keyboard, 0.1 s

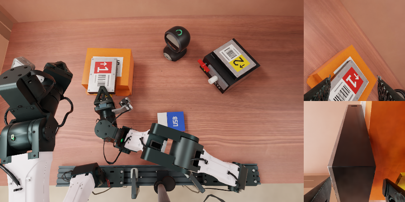R -199 664 256, -23 0 97, -1 100 0, 54. L -282 479 250, -17 51 84, 62 -61 49, 52. Camera 787, -2 95 31, 100 2 0

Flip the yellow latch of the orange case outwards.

R> a1 w3 x1 L> x1
